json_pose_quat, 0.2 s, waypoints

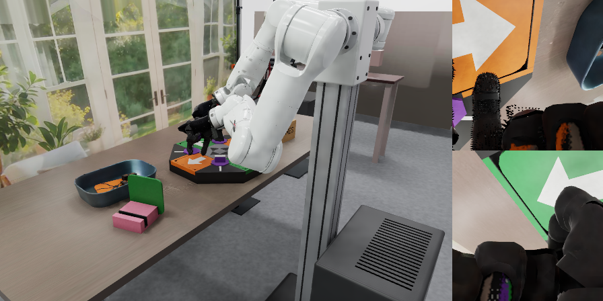R 552 -41 89, -13 22 -97, -89 -45 3, 0, tips 8 -150 185, 8 -140 173, 0 -131 118, 8 -123 102, 20 -127 101. L 453 99 73, 0 0 -100, 87 49 0, 27, tips -30 142 190, -14 167 184, -19 132 96, -3 134 89, 8 132 78. Camera -325 938 550, 56 -73 -38, -79 -61 0
{"right": {"position": [0.552, -0.041, 0.089], "rotation": [0.056, -0.842, 0.524, 0.115], "gripper": 0.000, "thumb": [0.008, -0.150, 0.185], "index": [0.008, -0.140, 0.173], "middle": [0.000, -0.131, 0.118], "ring": [0.008, -0.123, 0.102], "little": [0.020, -0.127, 0.101]}, "left": {"position": [0.453, 0.099, 0.073], "rotation": [0.001, -0.506, -0.862, -0.001], "gripper": 0.027, "thumb": [-0.030, 0.142, 0.190], "index": [-0.014, 0.167, 0.184], "middle": [-0.019, 0.132, 0.096], "ring": [-0.003, 0.134, 0.089], "little": [0.008, 0.132, 0.078]}}

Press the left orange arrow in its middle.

{"right": {"position": [0.553, -0.033, 0.082], "rotation": [0.059, -0.847, 0.516, 0.114]}, "left": {"position": [0.454, 0.099, 0.074], "rotation": [0.000, -0.507, -0.862, -0.002], "gripper": 0.030, "thumb": [-0.029, 0.143, 0.189], "index": [-0.014, 0.167, 0.183]}}
